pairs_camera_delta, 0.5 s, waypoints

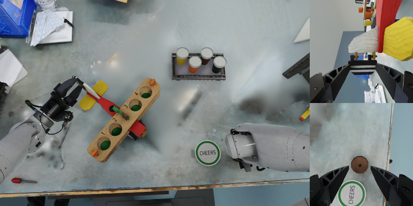R 314 187 950, 25 29 92, 17 92 -34, 59. L -294 -73 962, 60 -75 28, -1 34 94, 71. Camera 1026, 0 -34 -94

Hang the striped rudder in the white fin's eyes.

R: position x=+0 y=+1 z=+0 rotation rx=+0.0 ry=+0.0 rz=-0.1 grip=+1 | L: position x=+1 y=+1 z=+4 rotation rx=+0.1 ry=+0.0 rz=+0.1 grip=-41
